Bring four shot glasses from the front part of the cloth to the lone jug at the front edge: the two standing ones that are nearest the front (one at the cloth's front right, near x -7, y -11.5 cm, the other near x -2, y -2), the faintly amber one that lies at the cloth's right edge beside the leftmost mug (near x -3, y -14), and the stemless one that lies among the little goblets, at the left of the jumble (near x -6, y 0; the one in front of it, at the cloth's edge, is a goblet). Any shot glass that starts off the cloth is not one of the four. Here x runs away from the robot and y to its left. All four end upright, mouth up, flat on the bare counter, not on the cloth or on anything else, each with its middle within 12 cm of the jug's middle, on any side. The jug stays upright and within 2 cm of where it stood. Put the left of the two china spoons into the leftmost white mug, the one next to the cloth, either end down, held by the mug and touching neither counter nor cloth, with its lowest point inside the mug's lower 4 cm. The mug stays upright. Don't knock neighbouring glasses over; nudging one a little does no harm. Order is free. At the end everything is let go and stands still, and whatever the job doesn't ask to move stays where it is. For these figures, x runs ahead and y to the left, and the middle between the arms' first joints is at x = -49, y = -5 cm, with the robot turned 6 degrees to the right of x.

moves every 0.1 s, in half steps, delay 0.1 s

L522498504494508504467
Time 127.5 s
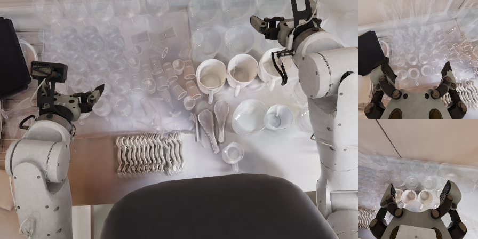C578 R554676349484559579598499520121e588686241 L434698312507559580599502490121e434694191

L544498507487518507467
L573496511479532513461
L589502510473542516478
L613504512473548518470
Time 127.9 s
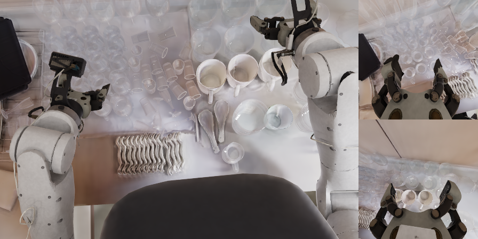C578 R554676349484559579598499520121e588686241 L445699312515570570596506473078e431694200

L628510509473548518479e464474608
L638516504475548516484e414444616
L633522497477548518494
L623532489479550521500
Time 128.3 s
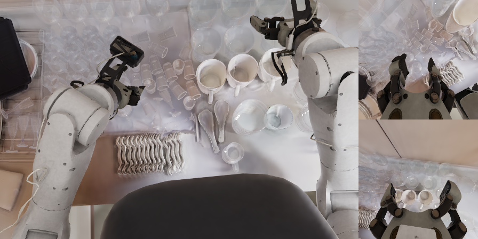C578 R554676349484559579598499520121e588686241 L471702313527584547581506442050e423687221

L626534483481550517500
L616542476481552515500
L612548470481554513500e545456577
L576546479483548511500e530458560
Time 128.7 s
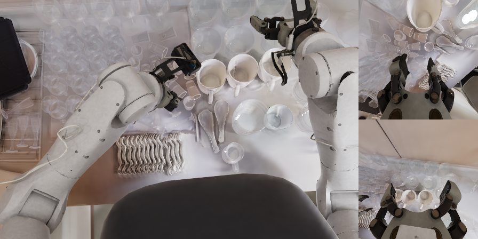C578 R554676349484559579598499520121e588686241 L495710308531592523554503416049e423677239

L543542489487542509500
L514522499494522504500
L506506498e499490510
hold
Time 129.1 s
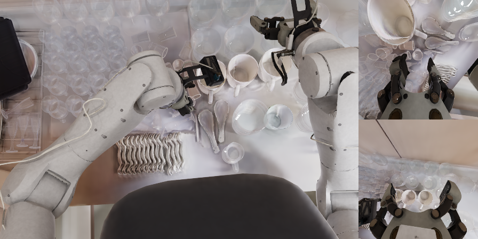C578 R554676349484559579598499520121e588686241 L503716306530595508533498405049e427672247

hold
hold
hold
L502520500
L504538500
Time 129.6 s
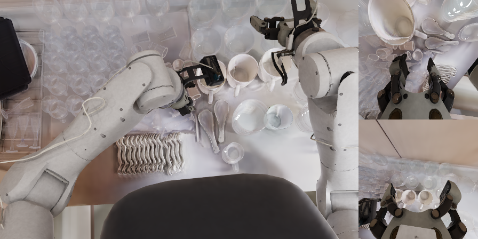C578 R554676349484559579598499520121e588686241 L503717306531595509532498405049e426671248

L504546498
L506540496e489484511
L506528498e485476517
L496522504
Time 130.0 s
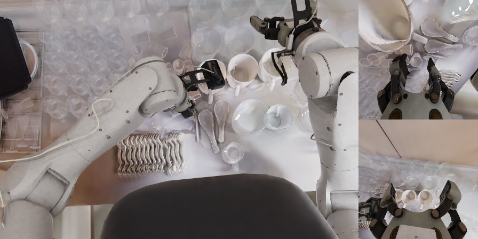C578 R554676349484559579598499520121e588686241 L505724306532595508533497405049e426671248

L498512502
L498506500
L500500500502500502473
L500500500502500502473
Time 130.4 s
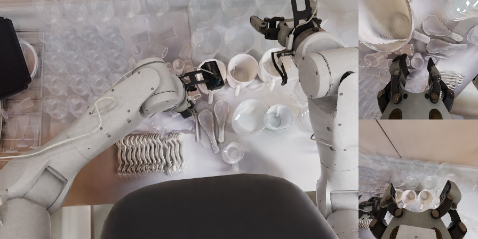C578 R554676349484559579598499520121e588686241 L504726307530595509533498406044e425670249

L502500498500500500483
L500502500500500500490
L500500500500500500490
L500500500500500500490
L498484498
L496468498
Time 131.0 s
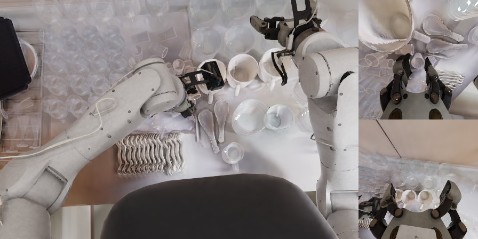C578 R554676349484559579598499520121e588686241 L504726306530595509533498405033e425669249

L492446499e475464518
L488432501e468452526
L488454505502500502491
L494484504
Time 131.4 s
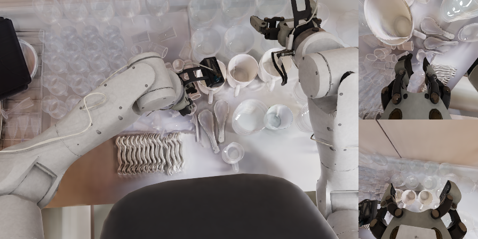C578 R554676349484559579598499520121e588686241 L503716306530595509533498406024e421664251

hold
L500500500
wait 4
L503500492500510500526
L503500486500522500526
